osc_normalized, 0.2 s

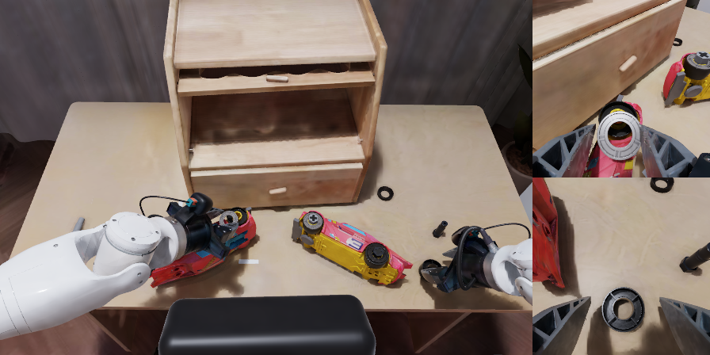R 340 -373 49, 44 30 -85, 57 -82 0, 64. L 409 67 126, 56 -54 -63, -69 -72 0, 37. Camera -4 2 853, 58 -2 -81, -2 -100 1

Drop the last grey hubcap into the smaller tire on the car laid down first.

[-0.004, 0.001, -0.057, 0.000, 0.000, 0.000, -0.49, 0.057, -0.046, -0.011, 0.000, 0.000, 0.000, 1.00]
